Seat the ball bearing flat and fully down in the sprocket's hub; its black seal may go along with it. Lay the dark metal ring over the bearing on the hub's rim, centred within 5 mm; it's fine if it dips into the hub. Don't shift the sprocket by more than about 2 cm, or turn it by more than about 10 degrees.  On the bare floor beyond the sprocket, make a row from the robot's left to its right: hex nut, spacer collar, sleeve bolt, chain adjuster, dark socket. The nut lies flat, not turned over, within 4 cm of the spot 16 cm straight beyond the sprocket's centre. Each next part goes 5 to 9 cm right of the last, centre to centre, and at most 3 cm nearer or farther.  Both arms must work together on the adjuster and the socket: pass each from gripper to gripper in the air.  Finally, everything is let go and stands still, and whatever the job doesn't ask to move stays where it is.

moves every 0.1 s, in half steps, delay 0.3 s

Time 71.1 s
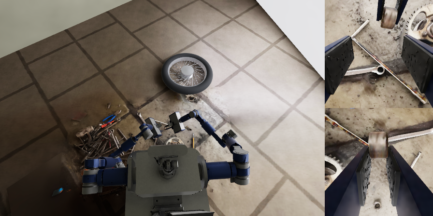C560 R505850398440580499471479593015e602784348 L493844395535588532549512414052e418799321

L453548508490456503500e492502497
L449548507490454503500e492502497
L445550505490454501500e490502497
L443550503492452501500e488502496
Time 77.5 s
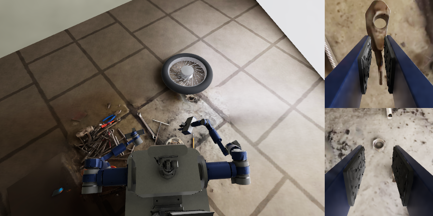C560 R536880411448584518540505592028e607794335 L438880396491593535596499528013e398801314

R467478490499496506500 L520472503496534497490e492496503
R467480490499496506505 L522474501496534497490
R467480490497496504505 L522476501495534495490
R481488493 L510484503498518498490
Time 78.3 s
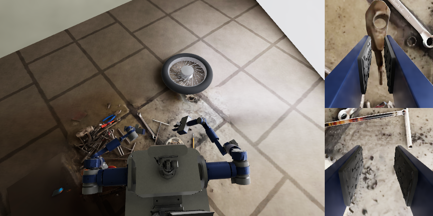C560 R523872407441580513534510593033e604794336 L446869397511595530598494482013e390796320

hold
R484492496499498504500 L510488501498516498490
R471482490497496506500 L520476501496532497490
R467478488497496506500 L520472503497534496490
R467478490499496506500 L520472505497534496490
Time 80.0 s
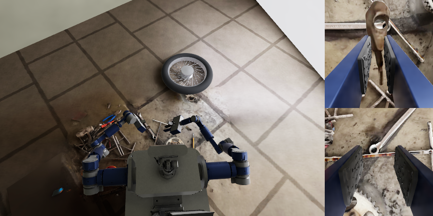C560 R502859400431572503523519595034e596792339 L461851397534594501551483416013e392781339

R467478490497496506500 L524470503497534496490
R467478490499496506500 L524470503497534496490
R467480490499496506500 L524470503496534497490
R467480488497496506500 L524470503496534497490
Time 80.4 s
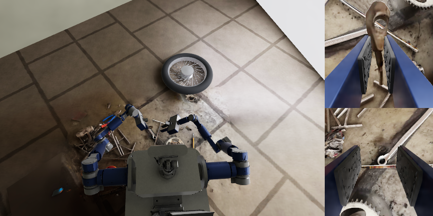C560 R495854397428569499519522596037e592791340 L465846397535593489526479406013e399774347

R469480490497496506500 L522472501497532496490
R471480490499496506500 L520474503497530496490
R481488493 L514482502498518498490
R490494499 L510488501500508500490
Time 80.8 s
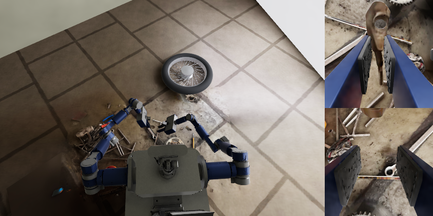C560 R488850395425566495515524596037e588791341 L470840398532592478500476403012e408765354

R496498499 L502496500
hold
hold
hold
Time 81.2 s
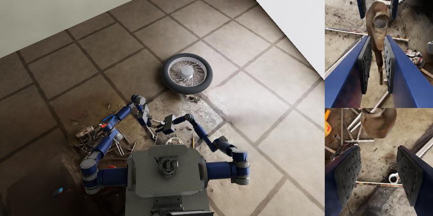C560 R484847394424564494513525596037e586790341 L472837398530591472487475404012e415759357

R494488503
R485478508
R481476510
R481474508
R483474508
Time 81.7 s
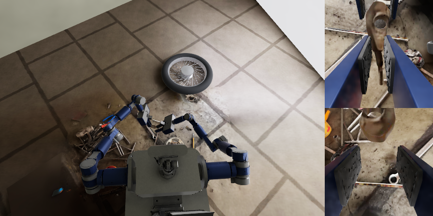C560 R484846394424565494514525596037e586790342 L472837398530591472487475404012e416758357

R483476510
R487484506
R494492503
R498498502498500500463
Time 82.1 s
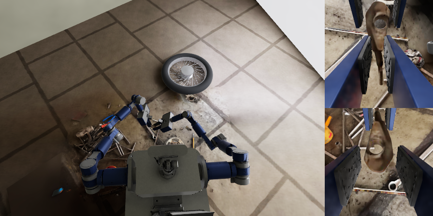C560 R479840396424564494513525596037e583787344 L472837398530591472487475404012e416758357

R500498500498500500463
R500500500500500500474
R500500500500500500474
R500500500500500500474
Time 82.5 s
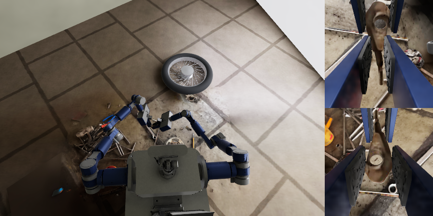C560 R478839397424564494513525596027e582786345 L472837398530591472487475404012e416758357

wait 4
L500500500500500500514
L500500500500500500512
L500500500500498500506
hold
hold
hold
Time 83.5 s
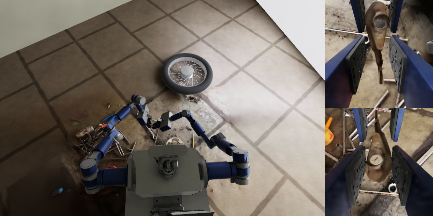C560 R478839397424565494513525596027e582786345 L472837398530591472487475404024e416758357

L495480505498500500514
L489458511498500500514
L490456511500500500518
L491464509502500500515
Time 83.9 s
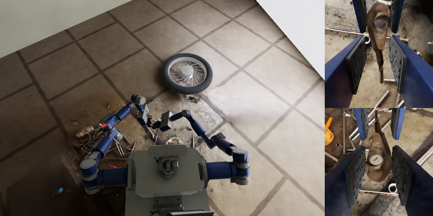C560 R478839397424565494513525596027e582786345 L472836398530591472488475404029e415758357

L493474507
L495484505
L498492502
hold
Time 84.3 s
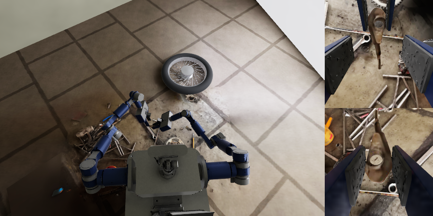C560 R478839397424565494513525596027e582786345 L470828400530591472487475404052e414755359

hold
hold
hold
L496508499e498504498
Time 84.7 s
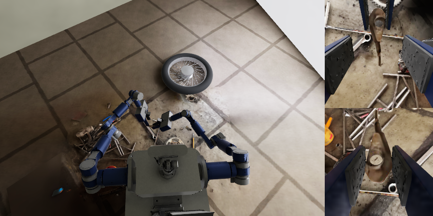C560 R478839397424565494513525596026e582786345 L469826401530591473487475404052e413754359

L486534502501496496500e481524491
L471566504505490493500e456548480
L452596498507486493500e432570465
L433618487507484493500e418582449
L419632471509482493500e406588429
L408638451511482493500e395588407
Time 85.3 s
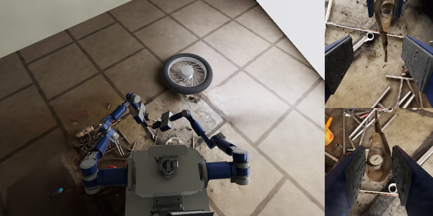C560 R478839397424565494513525596026e582786345 L465836401535591477491478403052e406761355

L398636430511484495500e389576391
L395622407510486497500e389558378
L400604388510490497500e390538369
L410582375510494499500e396514369
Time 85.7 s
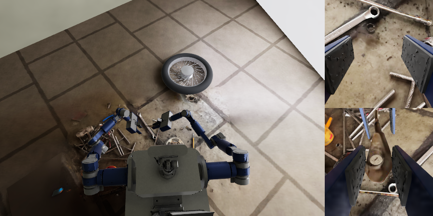C560 R478839397424565494513525596026e582786345 L448863394543590489503486401052e386778339

L424558369510496499500e405492379
L441536369506500497500e417476392
L456516375504504497500e431464412
L472500391505504495500e443458430
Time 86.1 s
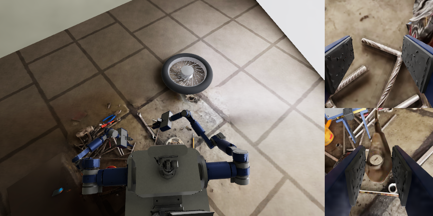C560 R478839397424565494513525596026e582786345 L429883371545589501510496401052e364785313

L484492409503504494500e456460448
L493492432e470470466
L497494461500502498500e484482484
L498498486e495492495
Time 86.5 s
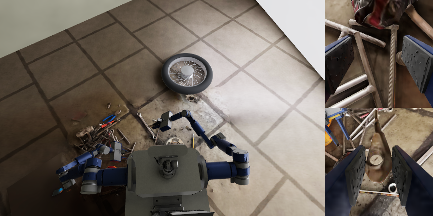C560 R478839397424565494513525596026e582786345 L421885347549587504508500400052e350778295

hold
hold
hold
hold
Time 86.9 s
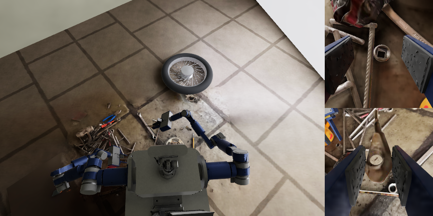C560 R478839397424565494513525596026e582786345 L420884340550587503506500400052e346774291

R515514508500504500490e510504497
R562552532500514500490e540518487
R626598557503528496490e576532474
R689636567503538492490e606540458
R744652564506542487490e624534444
R784650552509546479490e634524435
